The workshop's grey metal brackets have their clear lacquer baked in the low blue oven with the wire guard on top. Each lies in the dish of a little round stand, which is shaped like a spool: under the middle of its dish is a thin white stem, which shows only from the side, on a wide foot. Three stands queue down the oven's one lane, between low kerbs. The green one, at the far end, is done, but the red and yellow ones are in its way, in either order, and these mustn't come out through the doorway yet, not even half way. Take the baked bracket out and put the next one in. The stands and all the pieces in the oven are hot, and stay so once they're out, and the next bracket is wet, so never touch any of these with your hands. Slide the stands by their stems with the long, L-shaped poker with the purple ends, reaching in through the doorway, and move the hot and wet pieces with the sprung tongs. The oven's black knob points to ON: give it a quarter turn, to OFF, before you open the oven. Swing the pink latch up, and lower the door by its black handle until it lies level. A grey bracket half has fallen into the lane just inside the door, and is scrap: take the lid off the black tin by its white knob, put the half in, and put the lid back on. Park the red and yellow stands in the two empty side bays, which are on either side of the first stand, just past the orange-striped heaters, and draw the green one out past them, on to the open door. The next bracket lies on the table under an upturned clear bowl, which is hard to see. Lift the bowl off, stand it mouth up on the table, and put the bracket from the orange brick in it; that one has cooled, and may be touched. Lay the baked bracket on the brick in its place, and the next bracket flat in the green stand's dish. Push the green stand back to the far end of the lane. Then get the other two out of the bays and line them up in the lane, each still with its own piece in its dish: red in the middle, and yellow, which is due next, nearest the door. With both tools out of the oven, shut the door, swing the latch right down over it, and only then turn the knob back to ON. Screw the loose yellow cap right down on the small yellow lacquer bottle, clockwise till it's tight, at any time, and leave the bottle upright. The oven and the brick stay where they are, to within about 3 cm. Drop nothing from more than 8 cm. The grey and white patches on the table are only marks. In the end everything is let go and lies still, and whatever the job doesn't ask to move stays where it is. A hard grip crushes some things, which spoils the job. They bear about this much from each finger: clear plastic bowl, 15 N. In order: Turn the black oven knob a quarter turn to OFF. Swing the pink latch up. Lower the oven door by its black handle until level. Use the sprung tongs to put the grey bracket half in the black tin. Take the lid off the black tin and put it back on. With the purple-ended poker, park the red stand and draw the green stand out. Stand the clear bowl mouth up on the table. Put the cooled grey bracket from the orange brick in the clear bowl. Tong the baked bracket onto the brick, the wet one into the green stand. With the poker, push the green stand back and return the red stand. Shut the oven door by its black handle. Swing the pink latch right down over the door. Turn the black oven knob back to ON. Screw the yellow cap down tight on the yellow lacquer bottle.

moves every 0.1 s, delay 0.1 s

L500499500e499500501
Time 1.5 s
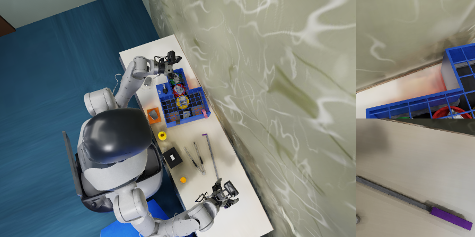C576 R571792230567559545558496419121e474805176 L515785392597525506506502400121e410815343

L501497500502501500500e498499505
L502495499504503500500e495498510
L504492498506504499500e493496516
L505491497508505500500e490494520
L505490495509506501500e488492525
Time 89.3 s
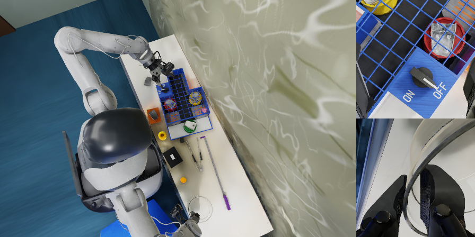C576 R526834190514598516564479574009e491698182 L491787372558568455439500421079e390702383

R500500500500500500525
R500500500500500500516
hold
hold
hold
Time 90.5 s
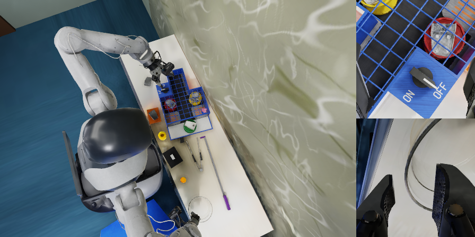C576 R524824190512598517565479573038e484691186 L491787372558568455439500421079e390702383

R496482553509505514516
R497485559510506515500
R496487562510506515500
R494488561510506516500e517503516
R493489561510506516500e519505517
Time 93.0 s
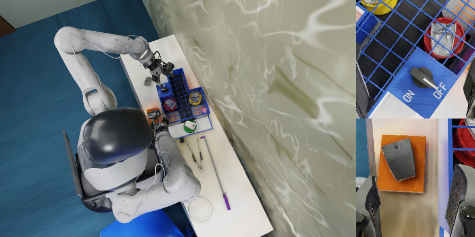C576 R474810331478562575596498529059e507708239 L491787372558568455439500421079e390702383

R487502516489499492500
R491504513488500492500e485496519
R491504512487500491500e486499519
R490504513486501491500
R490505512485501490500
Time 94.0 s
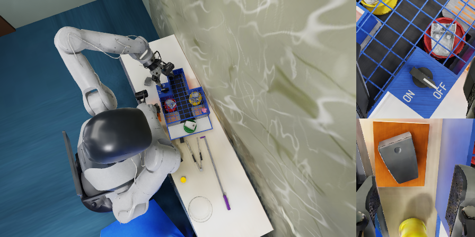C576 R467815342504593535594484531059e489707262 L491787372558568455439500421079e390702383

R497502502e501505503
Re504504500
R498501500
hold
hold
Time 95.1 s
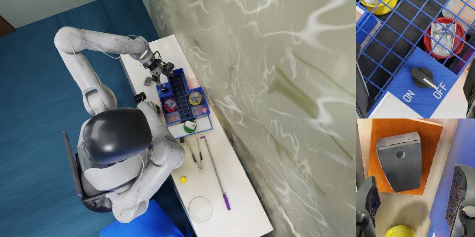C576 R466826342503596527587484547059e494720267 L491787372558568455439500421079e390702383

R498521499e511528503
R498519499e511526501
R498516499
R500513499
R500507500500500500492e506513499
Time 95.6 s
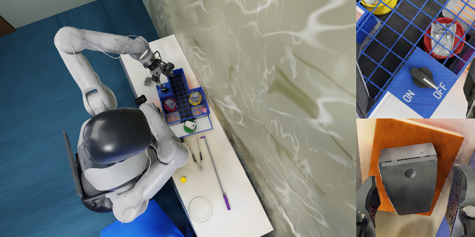C576 R466836341501597524585486550059e499732269 L491787372558568455439500421079e390702383

R498503500500500500492e505510498
R497501500500501501484
R499500500500500500484
R499500499500500500484
R499500499500500500484
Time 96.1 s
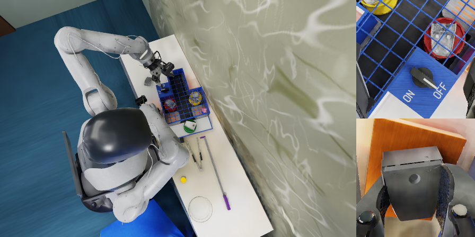C576 R466837341502597525585486550040e500735268 L491787372558568455439500421079e390702383

R499500499500500500484
R499500499500500500492
R499500499500500500492
R499500500500499500492
hold
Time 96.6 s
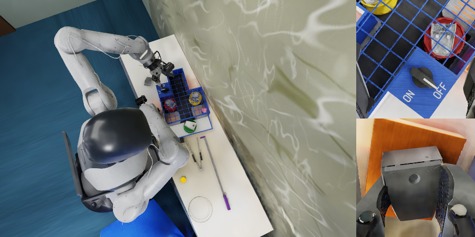C576 R466837341502597525585485550040e500735268 L491787372558568455439500421079e390702383

hold
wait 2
R500492500
R500484500
R500469500e510494489
R500457500e511491486
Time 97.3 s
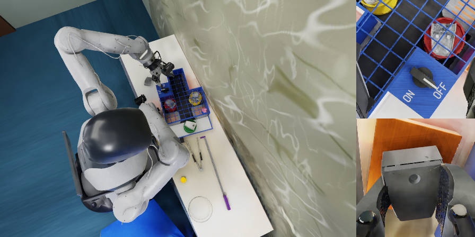C576 R466833341503597524585485551040e500732267 L491787372558568455439500421079e390702383

R500453500
R502454498
R515466483498499502490
R526477468497497504490
R538486456496497505490e531494452
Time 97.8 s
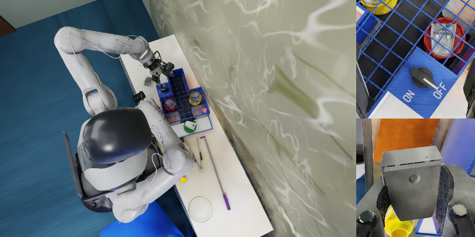C576 R469813336499597522584489553040e506726257 L491787372558568455439500421079e390702383

R542490451495497505490
R542494449495497504490
R541496447496496503490
R538498446497493501490
R537500445498492499490
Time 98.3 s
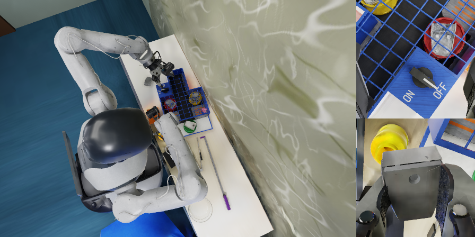C576 R488809311491599514578499562040e518723231 L491787372558568455439500421079e390702383

R535501444498491498490
R534501443498491499490e499496442
R534502443499491499490e494498442 L503502493501501500500e506496499
R535502443499491498490 L506504486501503500500e510496501
R533501443499492499490 L512510467502506502500
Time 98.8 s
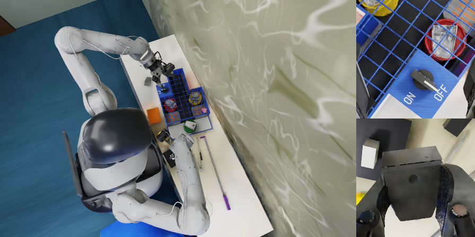C576 R505810282492599508564499577040e518722203 L492787371558568455438501421079e392702384

R532501445499492499490 L519515454504508503500
R529503444499494499490 L521517442504510504500
R525504443500495500490 L521518441504510504500
R520505441 L521518440503511504500
R523503425498500499490e448435483 L521519440504511505500
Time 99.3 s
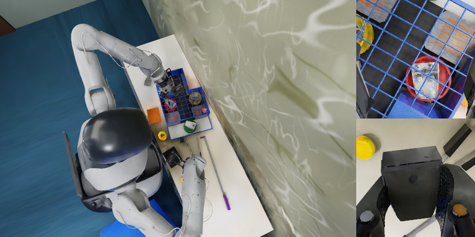C576 R518813258492599507552498585040e509724179 L503795347548575454428504431079e409702387

R521504412498503500490e446457471 L521520441505511505500
R516504412499506501490e449478464 L521520442505511504500
R511505423501508502490e457496464 L522520443504510504500
R508506436502508502490 L523519443505510504500
R508505448502506501490 L523519444505510504500
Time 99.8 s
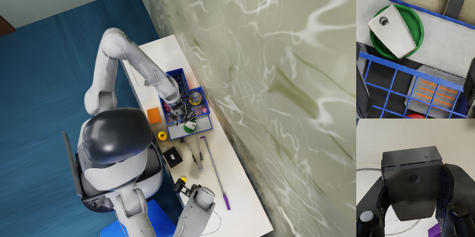C576 R526816220490599506556501583040e489709168 L514804317534582453417503445079e442699377

R506505458502505501490e482489498 L523518443505510504500
R505503472501504500490e492477513 L524518444505510503500
R504501475498503500490 L524518443505510503500
R502500489 L524518444505510503500
R501500496e504484517 L525517444505510503500
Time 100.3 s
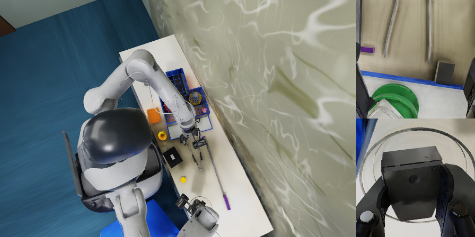C576 R528818203489599509561500579040e482705166 L527814286519588457407502463079e469705352

Re506480523 L522515453504507503500
R499500495 L519512460503506502500
R499501498 L513508474502504501500
Re504490514 L508505483501502500500
Re504490514 L504502494
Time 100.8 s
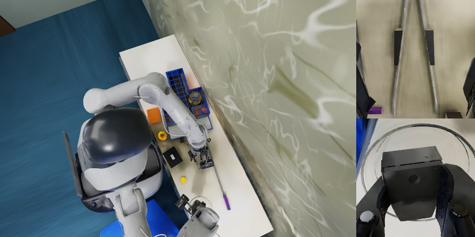C576 R528818204490599510561499579039e483701171 L534819269512591460404500472079e479714335

R499500496 L502500498e502506503
Le502504505
L502499500
L502499501
L502499502
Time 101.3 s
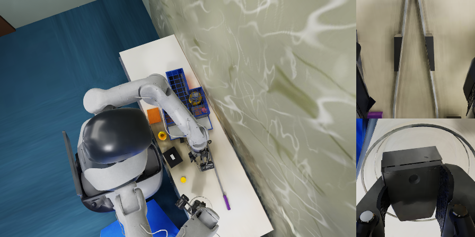C576 R528818203489599509561499579039e484699174 L535820267511591460404500472079e480716335

L502499502
L502499501
L502499501
L502499501
L502500501
L502500501
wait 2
R504505498 L501506502503500501500
R507511496501500502490 L501514502506500502500
R511521494502500503490 L500528500512500504500
R514529492503500503490e528520503 L499539500517501505500
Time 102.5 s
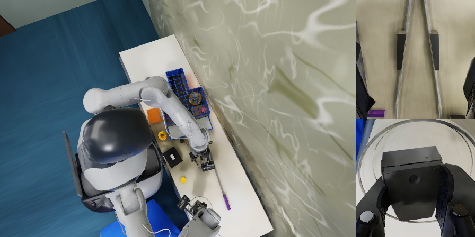C576 R530821202488599509561500579039e487701174 L536824269510594467404500472079e481719332

R508533495502500503490e526520503 L499536498512501504500e510537481
R502533496 L500529498507500502500e508534494
R499528501 L500521498
R498524501 L499517497
R499517501 L499514499
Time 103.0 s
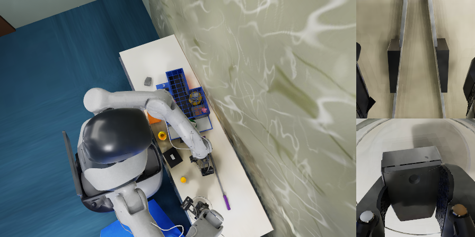C576 R533835200485598511561500579039e497710174 L536839269505598483404500472079e484733324

R499511500 L500512500
R501505500 L500506499500500500473e502510504
R501502501 L500502499500500500473e501507505
L500500499499500501484
hold
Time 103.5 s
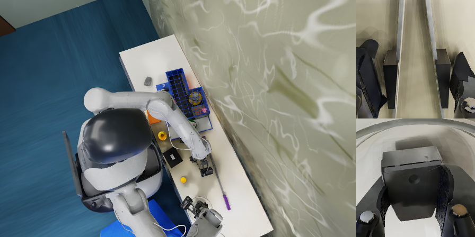C576 R533839200485598511561500579039e500713174 L535843268505598483404500473055e485737324

hold
hold
hold
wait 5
R500500500500500500514 L500493500
R500500500500500500510 L500486500
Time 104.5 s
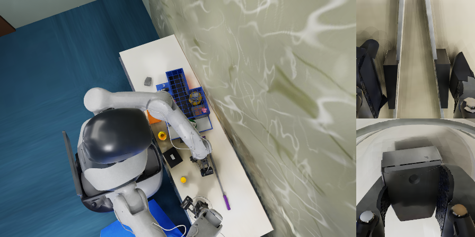C576 R533839200485598512561500579041e500713174 L535842268504598483404500473055e485736325

R500500500500500500506 L501472499
L500461499
R500492499 L502457505501497500500
R499484499 L502459511502495500500e496480517
R500470500 L504464527504490501500e496484523
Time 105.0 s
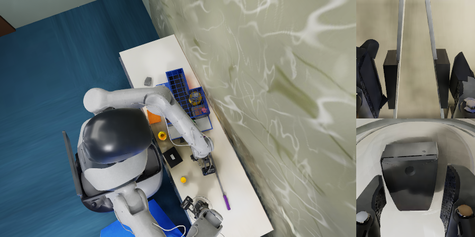C576 R533837200485598512561500579049e499712174 L536827271504599485405499470055e483727328

R500460500 L504468539505485504500
R514465504499505498500 L506471547507482504500
R525474507499510498500 L507472547508482503500
R543488514499516498500 L505477540507486503500
R556499518498522498500e533507534 L505481532505488503500
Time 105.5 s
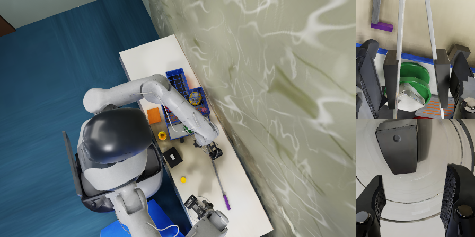C576 R540823203487598513570499571049e495705177 L538812292500600497417498445055e481720338

R560506519497523499500e539509545 L504487521503492501500
R560507516495522499500 L504491513502495500500
R551506516497519499500 L501495505
R542506514498516499500e524514539 L501497501
R528505509498511500500e517509535 L500498500
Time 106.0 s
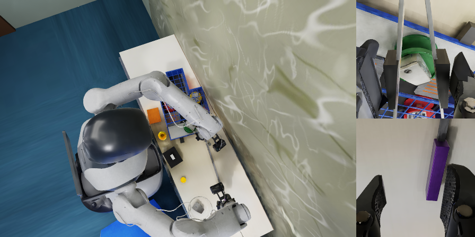C576 R568824213495599515593499537049e510711193 L539808300497600502423499436055e479718340

R517503503497505500500
R507502501
Le499496495
Le499496495
hold
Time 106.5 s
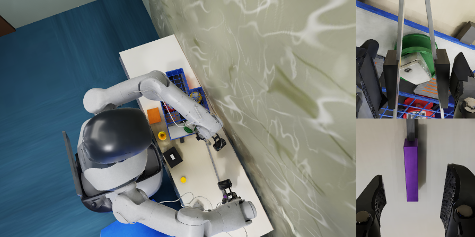C576 R575825214496599514596499529049e514714201 L539808301498600502424499435055e479717340

L500500498
L500500497
hold
hold
hold
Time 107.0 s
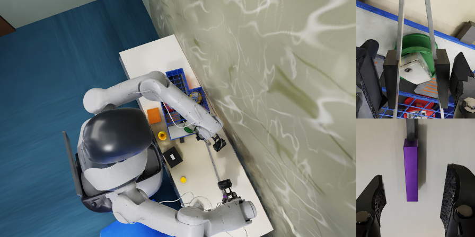C576 R575825215496599513596499529049e514714202 L539808300498600502423499436055e479716340

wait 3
L502499501498498497500
L504499503496495494500
L508497509491490488500
L511495511487486482500
L511494515486484480500
L510495514485484480500
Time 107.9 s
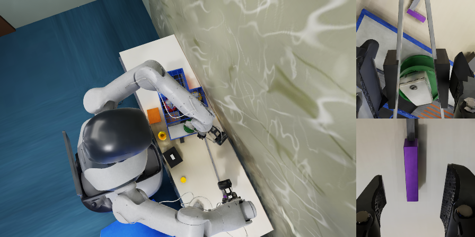C576 R575825215496599513596500529049e514714202 L545806302521597488437504423055e474712351

L509496514485484480500
L509496513485484479500
L506502509488488484500
L501508506491491490500
L499513503495495495500
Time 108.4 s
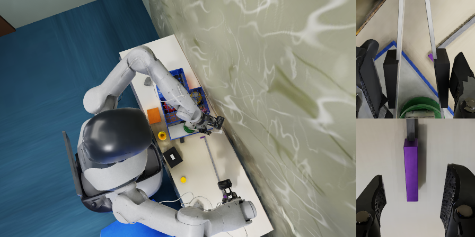C576 R575825215496599513596500529049e514714202 L552804309559577477462502408055e465714370

L497516500
L498515500
L499514500
L500508500500500500479
L499504501500500500479
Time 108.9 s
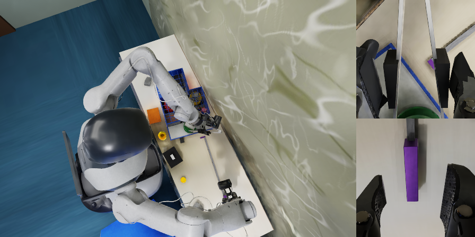C576 R575825215496599513596500529049e514714202 L551810309561575476464500407048e466718372

L500501501500500500486
L500501500500500500489
L499501500500500500489
L499501500500500500489
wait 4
L500494500
L500488499
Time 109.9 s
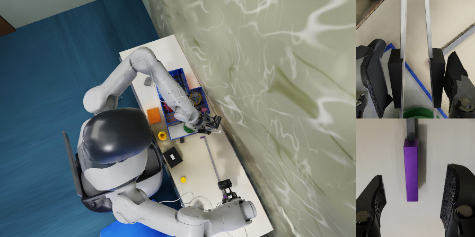C576 R575825215496599513596500529049e514714202 L551810309562575476464500407045e466718372

L500480497
L499477495500502500490
L478479484500514499490
L458483474500525499490
L448488472500529500490
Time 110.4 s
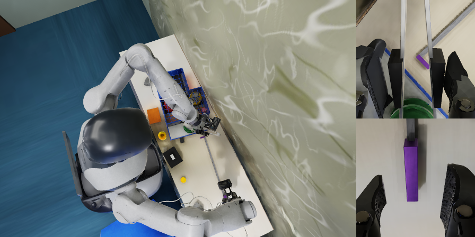C576 R575825215496599513596500529049e514714202 L545802303558575467451500413045e462713373

L448487472500529500490
L447488476501528500490
L447490479501527500490
L446494495500524500490
L445496508500521499490e470491515
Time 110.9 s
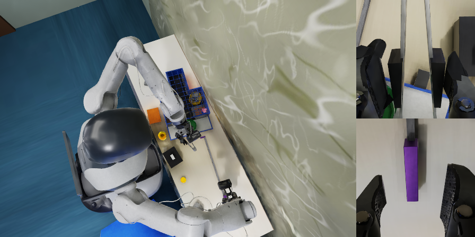C576 R575825215496599513596500529049e514714202 L516797290532575442413499451045e452708379

L445498518500519499490e464494519
L444500522500519500490
L445500524500517500490
L444500524500517500490
L448503523499517500490
